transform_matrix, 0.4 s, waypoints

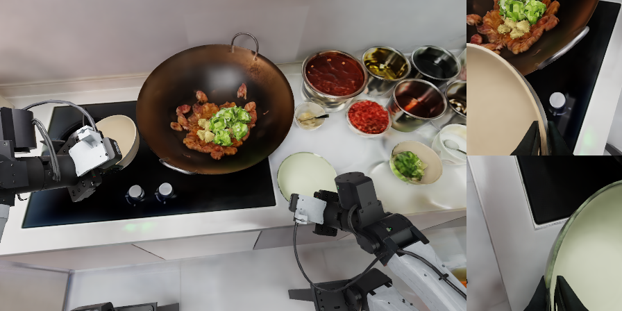R 219 -202 104, 45 40 -80, 89 -28 36, 6. L 302 224 281, 38 -55 -74, -91 -36 -20, 7. Camera 45 3 783, 45 -5 -89, -11 -99 0
right matrix: 0.077 0.889 0.451 0.219 0.871 -0.280 0.403 -0.202 0.485 0.362 -0.796 0.104; gripper: 0.006
left matrix: 0.158 -0.910 0.383 0.302 -0.748 -0.363 -0.555 0.224 0.644 -0.199 -0.739 0.281; gripper: 0.007

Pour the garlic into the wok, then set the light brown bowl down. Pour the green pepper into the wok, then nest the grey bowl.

right matrix: 0.057 0.907 0.416 0.209 0.891 -0.234 0.388 -0.204 0.450 0.349 -0.822 0.079; gripper: 0.000
left matrix: 0.157 -0.913 0.377 0.302 -0.749 -0.359 -0.556 0.224 0.643 -0.195 -0.740 0.281; gripper: 0.000
